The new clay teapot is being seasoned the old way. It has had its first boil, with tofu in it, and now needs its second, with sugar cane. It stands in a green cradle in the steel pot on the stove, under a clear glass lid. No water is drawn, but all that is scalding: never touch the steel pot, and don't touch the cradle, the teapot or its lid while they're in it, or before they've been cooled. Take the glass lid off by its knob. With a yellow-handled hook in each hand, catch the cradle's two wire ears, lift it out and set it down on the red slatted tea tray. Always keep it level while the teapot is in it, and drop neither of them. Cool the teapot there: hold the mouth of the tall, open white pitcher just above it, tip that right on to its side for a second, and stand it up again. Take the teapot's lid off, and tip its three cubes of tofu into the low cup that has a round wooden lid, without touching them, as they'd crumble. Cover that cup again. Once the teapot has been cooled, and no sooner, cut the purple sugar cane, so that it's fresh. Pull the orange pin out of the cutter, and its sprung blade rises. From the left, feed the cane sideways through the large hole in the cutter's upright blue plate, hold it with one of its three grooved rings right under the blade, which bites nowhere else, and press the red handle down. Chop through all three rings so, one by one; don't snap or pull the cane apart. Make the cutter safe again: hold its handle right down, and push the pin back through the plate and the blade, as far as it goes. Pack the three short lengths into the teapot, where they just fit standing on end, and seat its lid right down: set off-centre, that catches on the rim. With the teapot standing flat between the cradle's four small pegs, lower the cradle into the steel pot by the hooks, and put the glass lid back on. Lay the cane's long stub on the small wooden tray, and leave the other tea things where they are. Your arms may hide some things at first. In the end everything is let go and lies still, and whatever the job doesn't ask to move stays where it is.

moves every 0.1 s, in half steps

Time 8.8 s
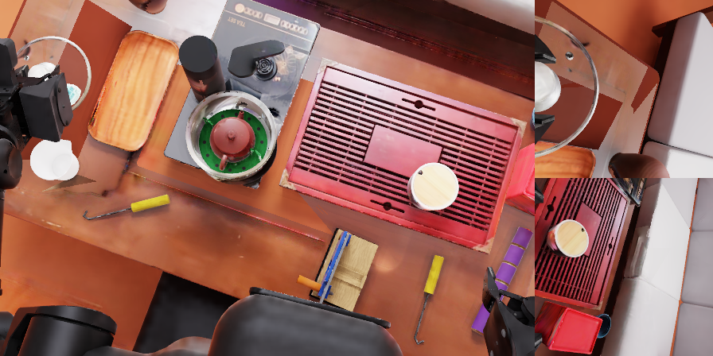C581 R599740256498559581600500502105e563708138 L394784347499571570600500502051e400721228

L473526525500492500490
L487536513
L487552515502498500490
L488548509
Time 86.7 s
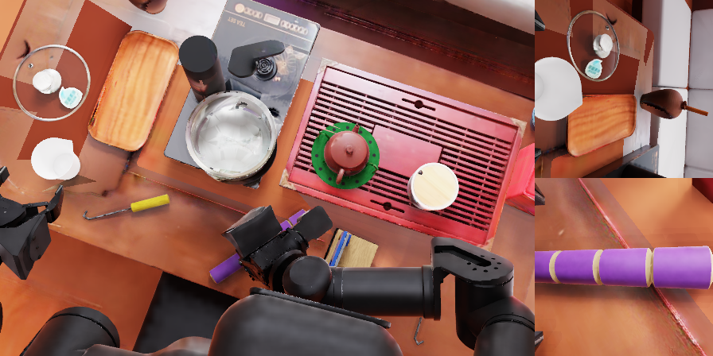C581 R493811260473596503554517418103e579722238 L395785298528549582595499468103e399708185

hold
hold
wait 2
R514454499
R526408498
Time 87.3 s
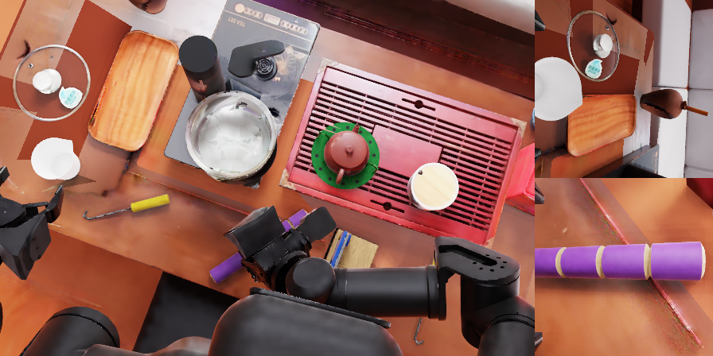C581 R495806259474597502554516417104e581721238 L395785298528549582595499468103e399708185

R513430503
R501474504
hold
hold
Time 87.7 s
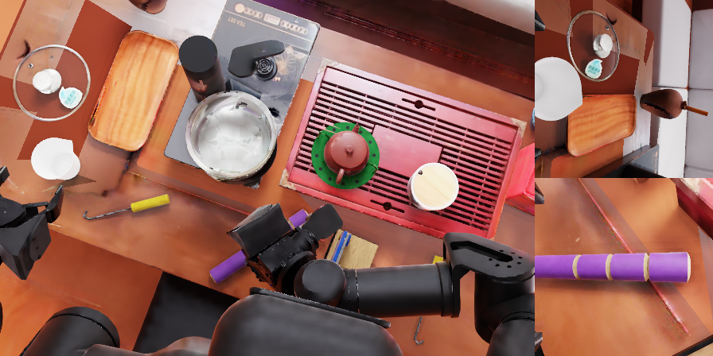C581 R496800260473596503554517418104e584719239 L395785298528549582595499468103e399708185

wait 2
R502498508502500502500e504498499
R508494529511496504500e514494499
R517488558524492505500e526488498
R529480584534490505500e538480498
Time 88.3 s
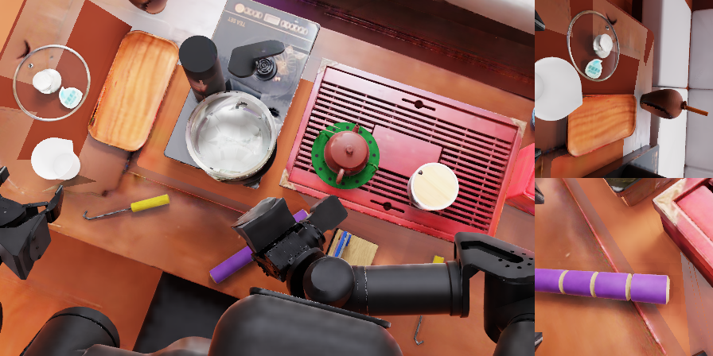C581 R498798267471595513557528423104e589717239 L395785298528549582595499468103e399708185

R539468600543484507500e548474495
R547456608550478505500e560466493
R557448608556474502500e565460490
R563440597557466498500e568454485
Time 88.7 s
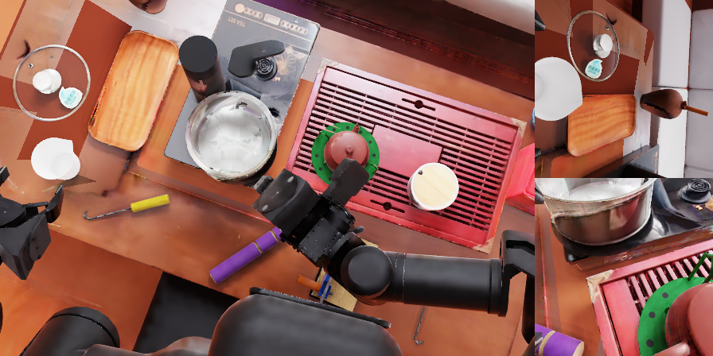C581 R507788289462583541567555451104e600710237 L395785298528549582595499468103e399708185

R573438580554460492500e573448478
R579440562552456486500e572444472
R588448544549454481500e568440466
R595464522541452474500e565438461
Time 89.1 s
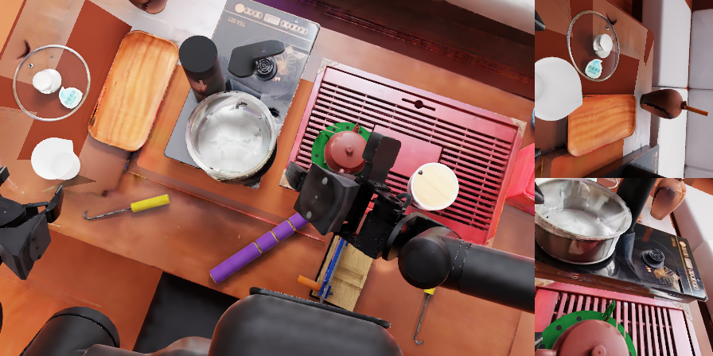C581 R520778299453570554581559493104e613700232 L395785298528549582595499468103e399708185

R608478505534452468500e560438456
R621492491527454463500e555438451
R633504483519460459500e548442448
R640512477511466457500e540446448
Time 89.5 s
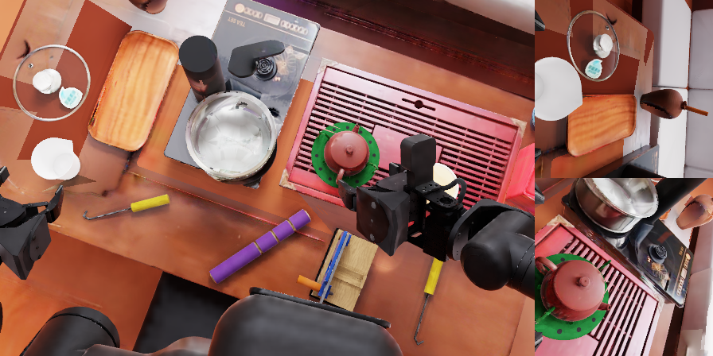C581 R547777295454573550588530537104e625687221 L395785298528549582595499468103e399708185

R641516473505470458500e532452450
R639514473501476461500e526458453
R631510473498484464500e521464456
R612506479497490470500e515470464
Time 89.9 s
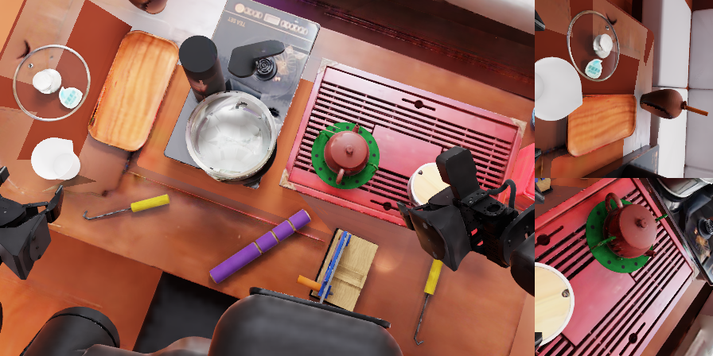C581 R571781289466583544586508551104e630680212 L395785298528549582595499468103e399708185

R582502484498494480500e508480474
R549500491497496488500e505488485
R521500495e503494493
R505498503
